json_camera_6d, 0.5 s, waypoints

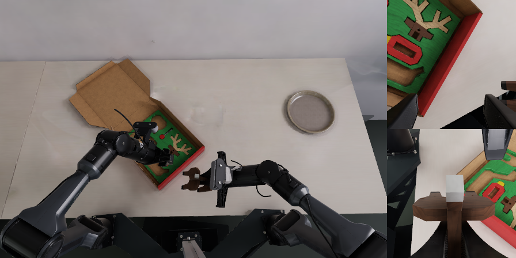R 25 160 765, -79 20 57, 6 -91 41, 10. L -105 97 798, 42 30 86, 88 7 -46, 65. Camera 956, 0 -37 -93
{"right": {"position": [0.025, 0.160, 0.765], "rotation": [-0.604, -0.359, -0.711, 0.064, -0.912, 0.406], "gripper": 0.010}, "left": {"position": [-0.105, 0.097, 0.798], "rotation": [0.199, -0.952, 0.232, 0.885, 0.073, -0.460], "gripper": 0.065}}

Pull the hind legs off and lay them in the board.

{"right": {"position": [0.025, 0.160, 0.765], "rotation": [-0.604, -0.359, -0.711, 0.064, -0.912, 0.406], "gripper": 0.000}, "left": {"position": [-0.090, 0.106, 0.770], "rotation": [0.496, -0.866, -0.059, 0.683, 0.431, -0.589], "gripper": 0.074}}
